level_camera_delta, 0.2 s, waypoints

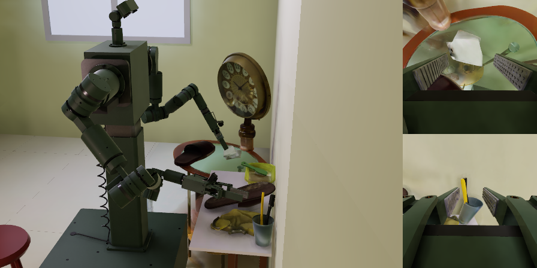R 141 741 1401, 89 5 -46, -43 -26 -86, 48. L 118 842 2128, 46 88 7, 16 0 -99, 85. Camera 908, 0 34 94, 100 0 0

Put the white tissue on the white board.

R500500500500500501502 L499501499500500500500
